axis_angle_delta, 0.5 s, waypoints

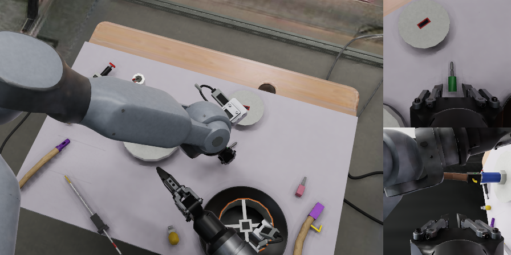R 357 163 199, 51 86 -1, 0 -2 -100, 16. L 504 62 17, 22 -14 -97, -52 -85 0, 38. Camera 156 30 983, 37 12 -92, 32 -95 0

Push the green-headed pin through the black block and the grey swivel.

right position: 0.0 0.0 0.0; rotation: 0.57 0.68 0.47 0.1; gripper: 1.7
left position: 0.2 0.0 0.0; rotation: 0.65 -0.67 -0.35 0.4; gripper: 0.0
